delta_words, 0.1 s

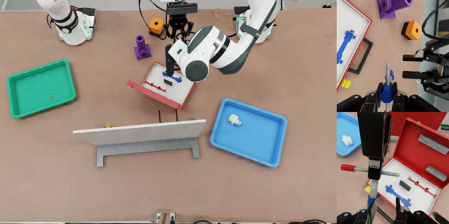R 36 828 630, 4 78 -62, -98 -11 -19, 36. L 69 823 572, -2 72 69, -4 -69 72, 21. Camera 1043, -1 94 33, 100 1 0

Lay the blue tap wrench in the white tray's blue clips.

R left 10 up 1 away 8 tipnear 1 cw 2 tipright 2 open 1 L left 27 down 9 near 2 tipaway 1 ccw 2 close 21
